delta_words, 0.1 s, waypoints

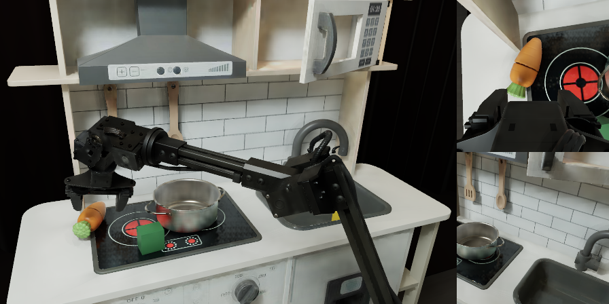R -196 312 537, -26 88 41, 95 15 28, 51. Camera 391, 1 38 92, 100 -3 0

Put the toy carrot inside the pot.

R left 6 down 2 away 4 tipaway 1 cw 2 tipleft 1
